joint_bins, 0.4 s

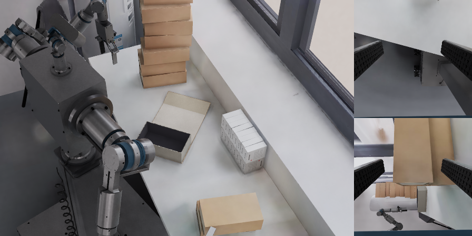R joints 65 -73 -21 -47 112 109 -33, 205 -580 113, 90 44 -1, -2 0 -100, 92. L joints -122 -78 109 -118 -33 140 -37, 414 403 194, 2 -2 -100, 0 -100 2, 92. Camera -545 -1304 1840, 43 53 -73, 78 -63 0

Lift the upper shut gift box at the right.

137 121 123 109 124 114 140 250 128 128 128 128 128 128 128 252
